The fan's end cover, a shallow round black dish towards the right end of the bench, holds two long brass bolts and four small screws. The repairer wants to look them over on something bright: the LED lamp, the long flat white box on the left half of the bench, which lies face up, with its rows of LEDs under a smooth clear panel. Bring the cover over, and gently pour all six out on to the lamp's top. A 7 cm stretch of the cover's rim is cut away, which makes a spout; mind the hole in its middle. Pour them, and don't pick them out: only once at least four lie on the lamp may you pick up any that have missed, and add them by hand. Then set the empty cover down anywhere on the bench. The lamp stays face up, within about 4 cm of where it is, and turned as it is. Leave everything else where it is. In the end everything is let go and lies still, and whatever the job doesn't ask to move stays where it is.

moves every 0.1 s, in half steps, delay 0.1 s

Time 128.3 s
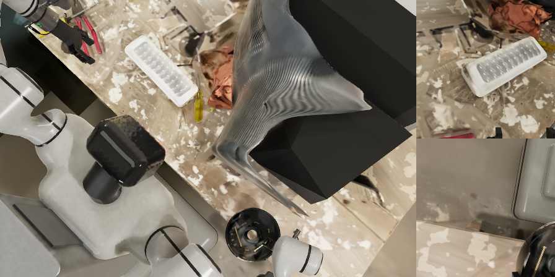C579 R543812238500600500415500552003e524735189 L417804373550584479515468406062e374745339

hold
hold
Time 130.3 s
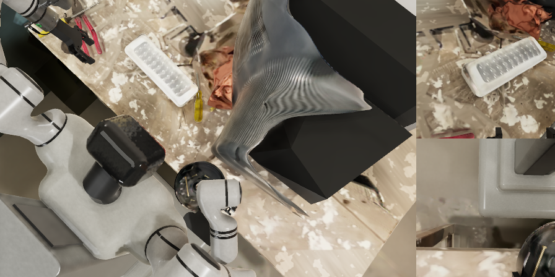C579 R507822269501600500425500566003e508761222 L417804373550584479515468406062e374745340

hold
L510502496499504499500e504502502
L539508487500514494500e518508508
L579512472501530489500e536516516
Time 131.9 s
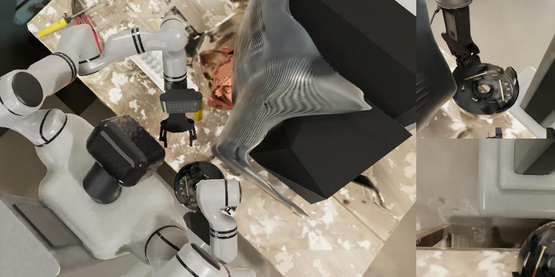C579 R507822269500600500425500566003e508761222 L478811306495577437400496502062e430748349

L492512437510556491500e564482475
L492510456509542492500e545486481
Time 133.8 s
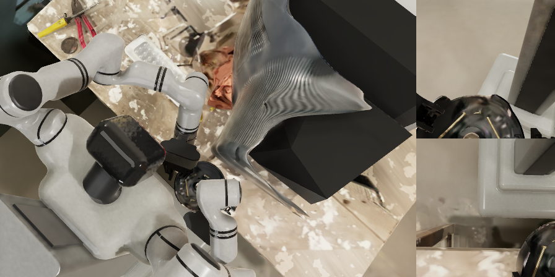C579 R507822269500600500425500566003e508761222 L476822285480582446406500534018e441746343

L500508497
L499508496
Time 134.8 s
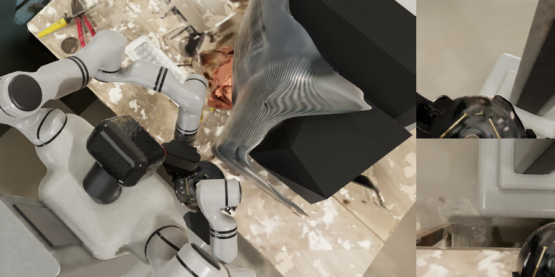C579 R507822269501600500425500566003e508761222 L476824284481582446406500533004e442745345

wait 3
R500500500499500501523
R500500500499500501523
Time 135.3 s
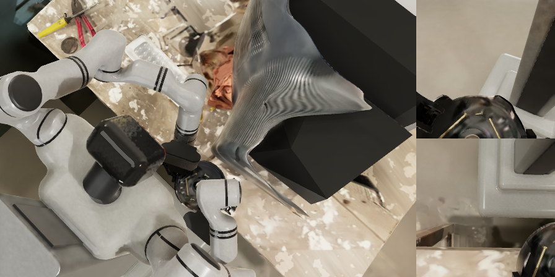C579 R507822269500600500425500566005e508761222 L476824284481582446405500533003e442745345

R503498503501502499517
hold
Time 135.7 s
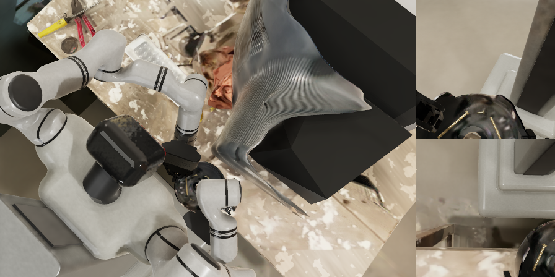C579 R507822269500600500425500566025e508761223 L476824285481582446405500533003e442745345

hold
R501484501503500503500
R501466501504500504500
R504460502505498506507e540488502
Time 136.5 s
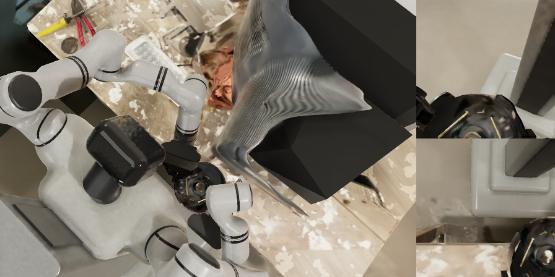C579 R507813270495600505425493566031e514759223 L476824285481582446405500533003e442745345

hold
hold
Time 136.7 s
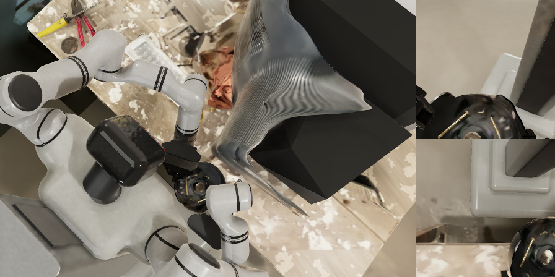C579 R507813270495600504425493566031e514759223 L476824285481582446405500533003e441745345

L492500510500498500498
L485500522500496500498
L472498544500488500498
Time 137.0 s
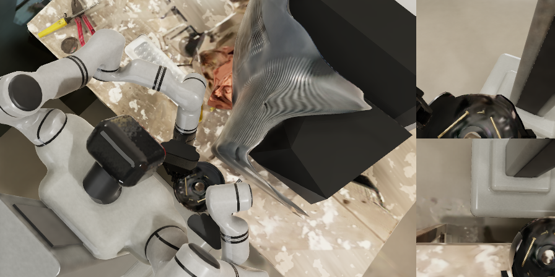C579 R507813270495600504425493566031e514759223 L475824285482582446405500532003e440745346

L461496559500482500498
L472500544501488501498
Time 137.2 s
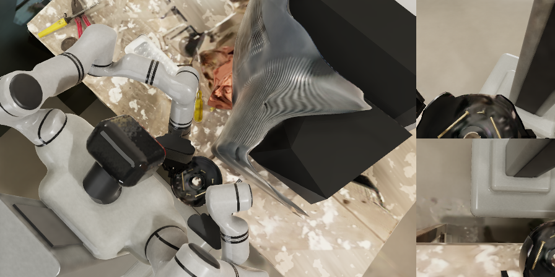C579 R507813270495600504425493566031e515759223 L472823289485582444404501528003e435745349

L474498542501484501498e450490534
L469490549500478500498e426488540
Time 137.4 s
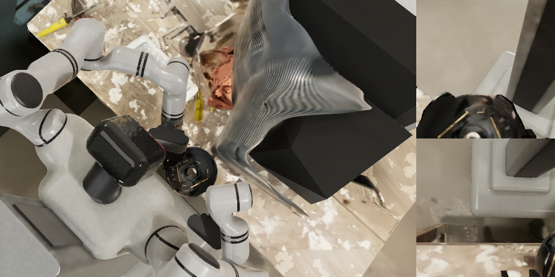C579 R507813270495600504425493566031e515759223 L469823294487582444403500523003e429745353

L467494559503476500498
L469492558503472500498
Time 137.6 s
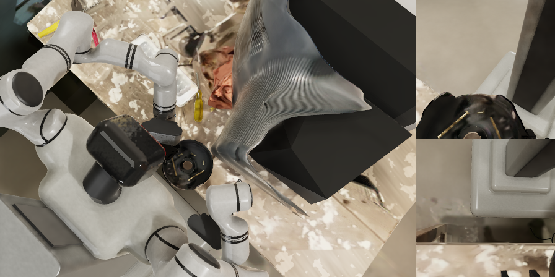C579 R507813270495600504425493566031e515759223 L466822299491582443401500515003e422744356

L466488560500468500498
L470492551501476501498
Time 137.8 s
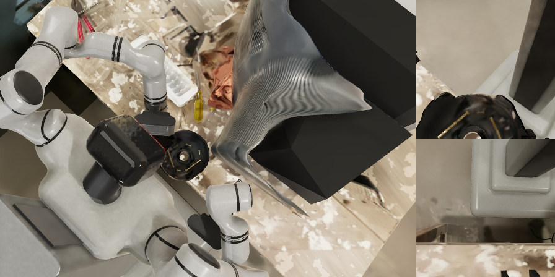C579 R507813270495600504425493566031e515759223 L463821304497582443400500505003e414743358

L473490551501476501498
L477486558500470500498
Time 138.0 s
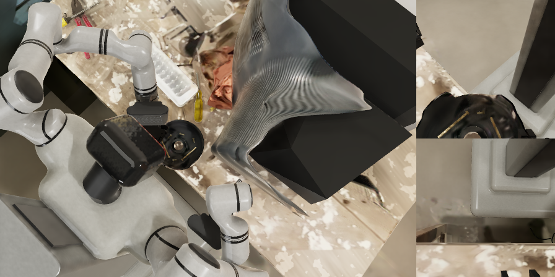C579 R507813270495600504425493566031e515759223 L460820309502582443400500497003e406742360

L474492555503474503498
L477492555504478504498
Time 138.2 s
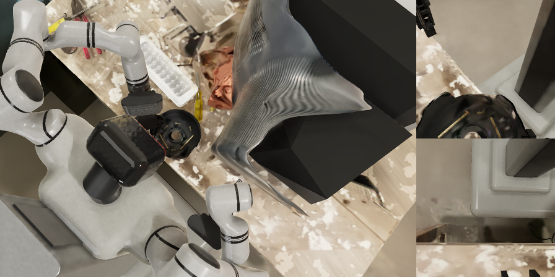C579 R507813270495600504425493566031e515759223 L458818315507582443401500486003e400740360

L484488563505476503498
L482492570505474503498
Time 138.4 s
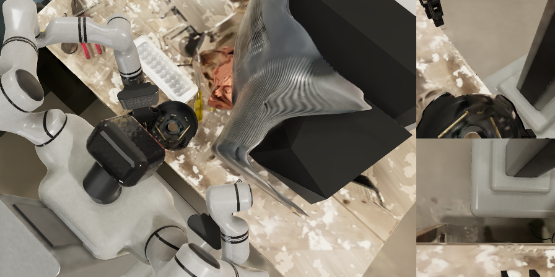C579 R507813270495600504425493566031e515759223 L456817320511583445402499478003e395738361

L485492567504476504498
L488494573507476507498
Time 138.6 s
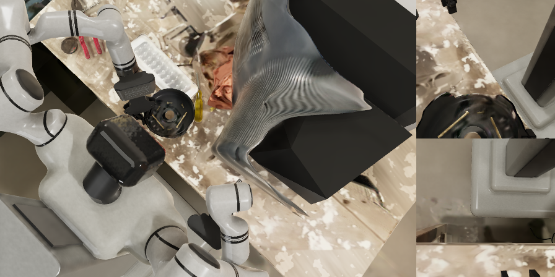C579 R507813270495600504425493566031e515759223 L455816327515584448405498470003e391735361

L489492574507478507498
L490494549504486504498
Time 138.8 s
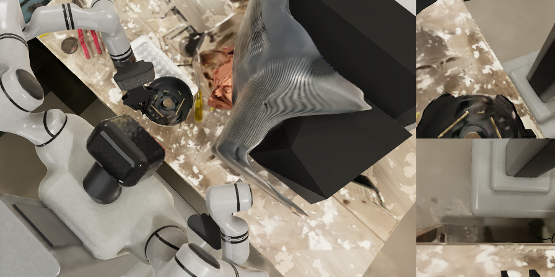C579 R507813270495600504425493566031e515759223 L454816334517585451408497461003e389733362

L487494549505486506498
L485492562508482509498
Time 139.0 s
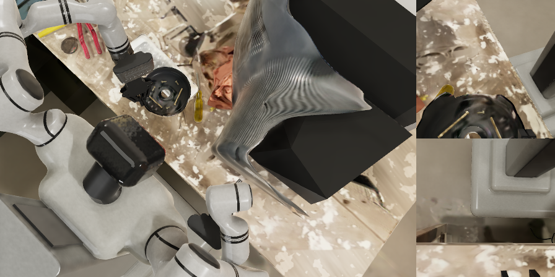C579 R507813270495600504425493566031e515759223 L453815339518586453410496457003e388731362

L485492573511480509498
L480490564512486513498
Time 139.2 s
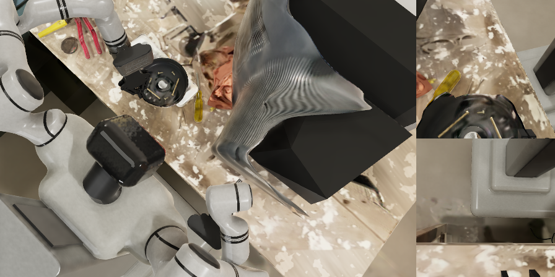C579 R507813270495600504425493566031e515759223 L452814346519588457414494450003e388729363

L476490557513490515498
L480492547512494513498
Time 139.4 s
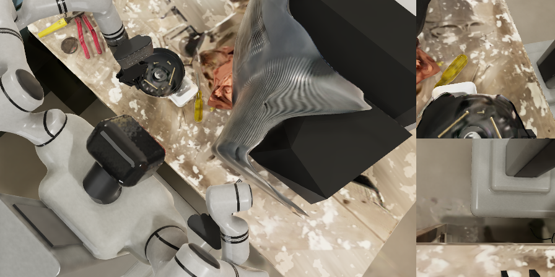C579 R507813270495600504425493566031e515759223 L449813352516591462417492445003e388727365

L486494532508496509498
L486494523508500509498
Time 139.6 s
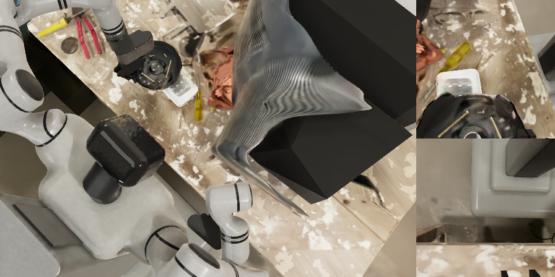C579 R507813270495600504425493566031e515759223 L448813356513593465418491443003e388725366

L482496522508500512498
L485496519507500510498
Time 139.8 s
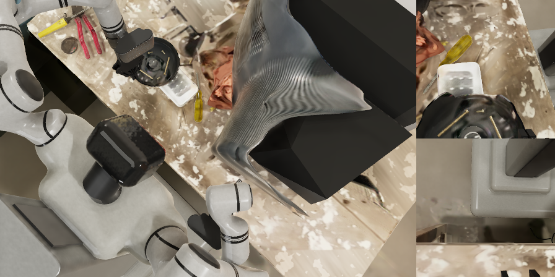C579 R507813270495600504425493566031e515759223 L446812358510594468419489443003e389724366

L488496516507500507498
L491496514507500507498
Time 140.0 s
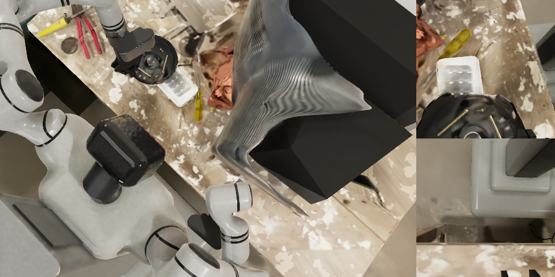C579 R507813270495600504425493566031e515759223 L445812360507595470419488442003e390723367

L491496511505502506498
L492496510504502504498
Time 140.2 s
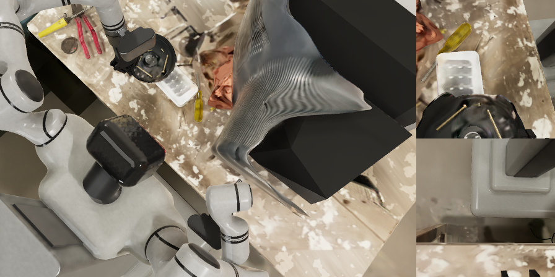C579 R507813270495600504425493566031e515759223 L444812361505596472420487442003e391722368

L491496511504500504498
L491496511505500506498
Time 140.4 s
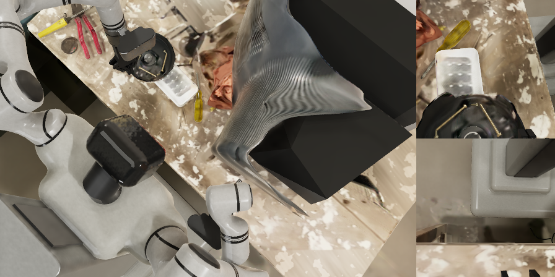C579 R507813270495600504425493566031e515759223 L443812362503596473420486442003e391722368

L494498508
L498498504
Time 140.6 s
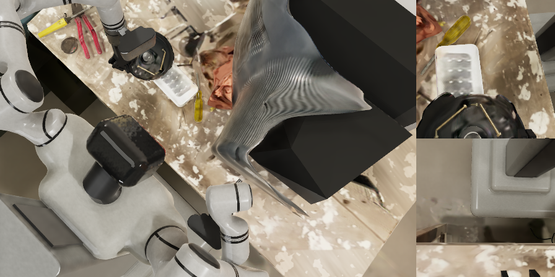C579 R507813270495600504425493566031e515759223 L442811362502597474420486441003e391721368

hold
hold
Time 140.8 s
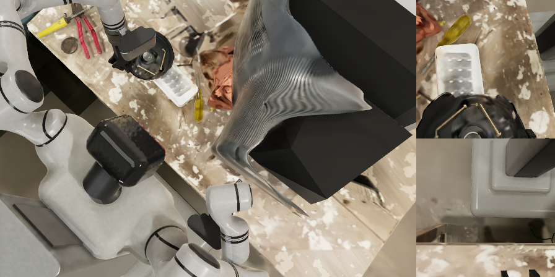C579 R507813270495600504425493566031e515759223 L442811362501597474420486441003e392721368

hold
L500498500501500501498
L501496499504498504498
L507494493507498507498
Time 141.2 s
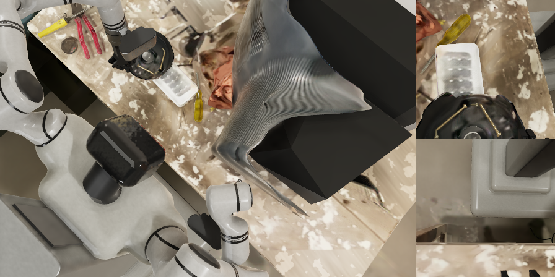C579 R507813270495600504425493566031e515759223 L442811363501597475421485441003e392721369

L510492491509496510498
L513490488512496513498
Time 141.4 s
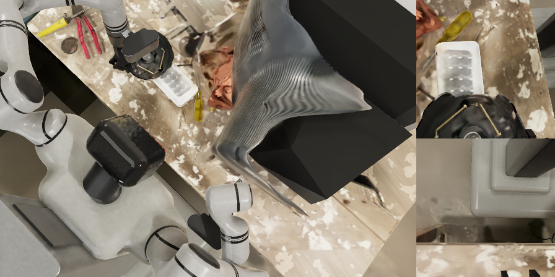C579 R507813270495600504425493566031e515759223 L443810362498597478423484439003e394720369

L513488488513498515498
L515490489514500512498
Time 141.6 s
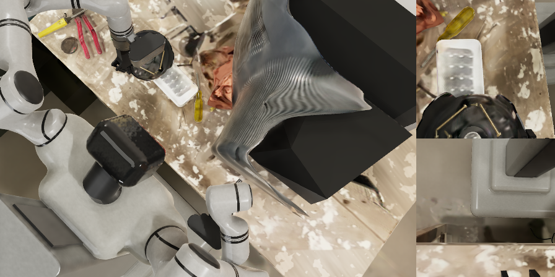C579 R507813270495600504425493566031e515759223 L444809361492598482425483436003e398720370

L513494494514500509498
L512496495514500509498
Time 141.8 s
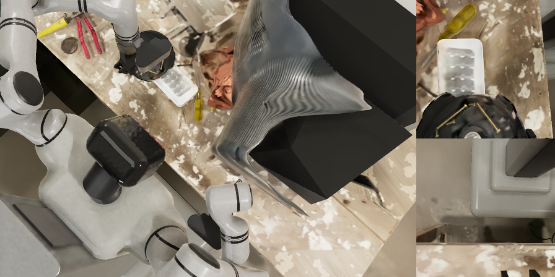C579 R507813270495600504425493566031e515759223 L445808360488598487426483435003e402720371

L512496495514500509498
L512496495515500508498
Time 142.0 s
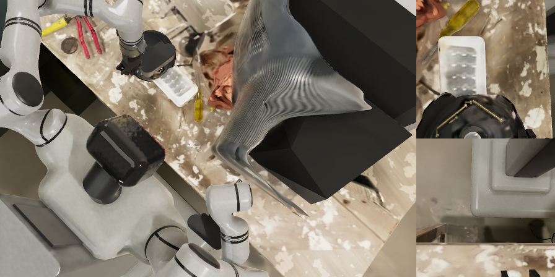C579 R507813270495600504425493566031e515759223 L446808360485599492427483433003e406720371

L510496496515500508498
L509498495515500511498
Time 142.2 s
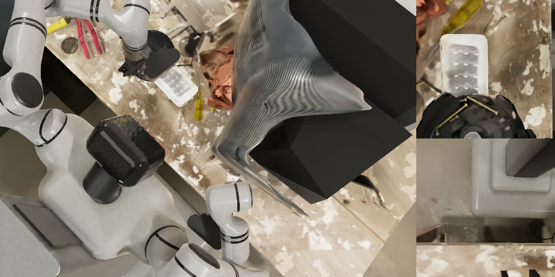C579 R507813270495600504425493566031e515759223 L446808360482598497429485432003e411720371

L509498495516500509498
L510498496516502509498
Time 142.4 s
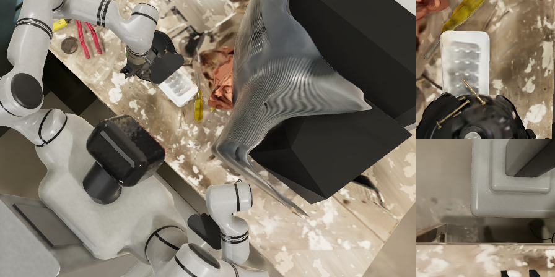C579 R507813270495600504425493566031e515759223 L447807359478597503430486430003e415721371

L509498498518502511498
L507498499518502511498
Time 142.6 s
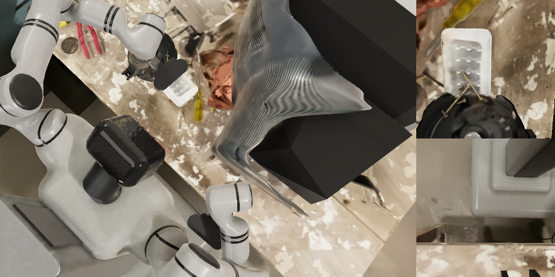C579 R507813270495600504425493566031e515759223 L447807359474596509430488430003e421721370

L506498497518502511498
L503498500518502511498
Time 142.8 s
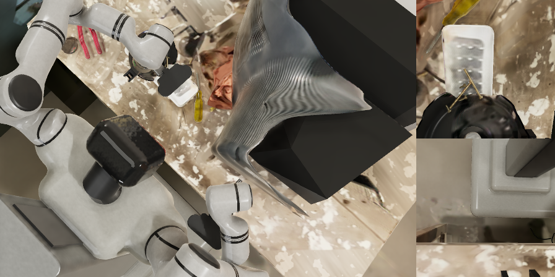C579 R507813270495600504425493566031e515759223 L448807359470594516430490429003e426722369

L503500500519502510498
L500502503522502510498
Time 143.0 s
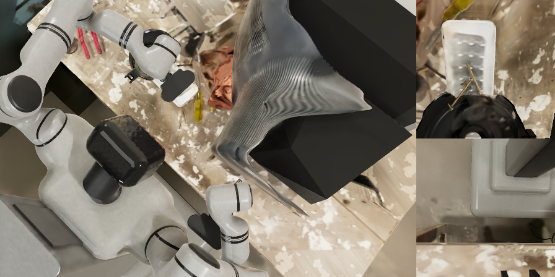C579 R507813270495600504425493566031e515759223 L448807360466592522431492428003e431723367

L498502504521504511498
L495500507519502510498
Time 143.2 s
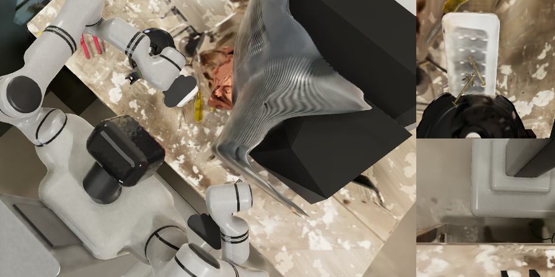C579 R507813270495600504425493566031e515759223 L447807360463588530431495428003e435725364

L494500508516502509498
L497500505512502508498e532490485
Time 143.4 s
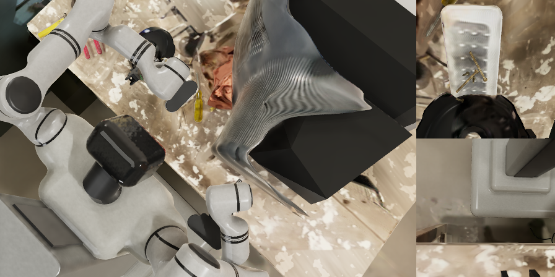C579 R507813270495600504425493566031e515759223 L446807361460584536430497428003e439726362

L497500505511502506498e532486488
L498500507511502506498
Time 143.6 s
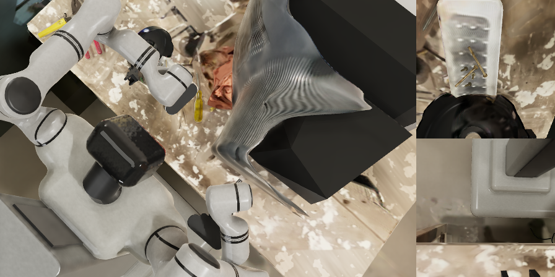C579 R507813270495600504425493566031e515759223 L445807362458581540430498429003e442725360

L496500504510500505498
L497500503508500503498
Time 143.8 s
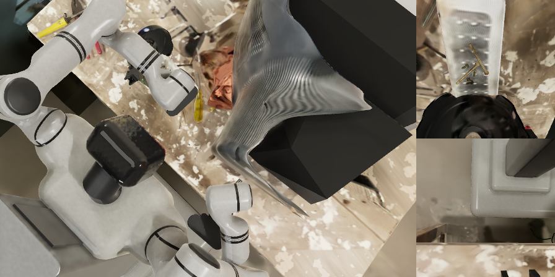C579 R507813270495600504425493566031e515759223 L445807363456579543430499429003e444725359

L498500504505500503498
Le513490496
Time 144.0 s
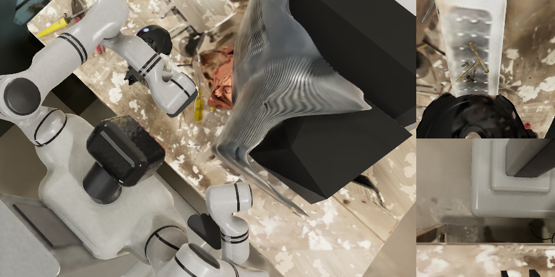C579 R507813270495600504425493566031e515759223 L445807363455577544430500429003e445725358

Le510488499
hold
